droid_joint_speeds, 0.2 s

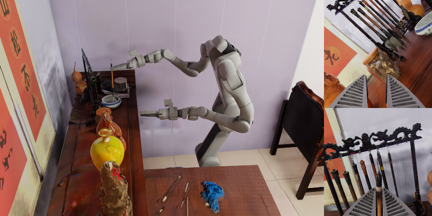R joints -68 -32 15 -127 61 -49 -16, 679 -289 568, 97 17 -18, 13 -97 -22, 8. L joints 100 16 34 -126 52 25 12, 490 25 384, 98 -19 -8, -18 -62 -76, 36. Camera 517 1572 1486, -8 -82 -56, -99 10 0

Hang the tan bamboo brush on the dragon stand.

[0.61, -0.80, -0.32, 1.00, -0.44, 0.08, 0.99, 1.00, 0.00, 0.00, 0.00, 0.00, 0.00, 0.00, 0.00, 0.70]
